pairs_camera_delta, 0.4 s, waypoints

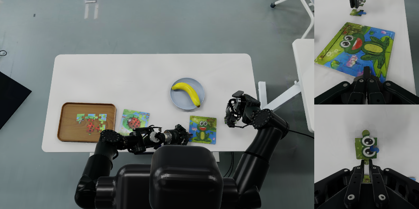R 378 80 1299, -1 32 95, -4 95 -32, 12. L 178 166 1294, 78 1 63, 23 92 -30, 0. Camera 1296, 0 -32 -95

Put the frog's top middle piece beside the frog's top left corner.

R: position x=+37 y=+0 z=+6 rotation rx=+0.0 ry=+0.3 rz=-0.3 grip=-12 | L: position x=-7 y=+3 z=+7 rotation rx=-0.6 ry=-1.4 rz=-0.1
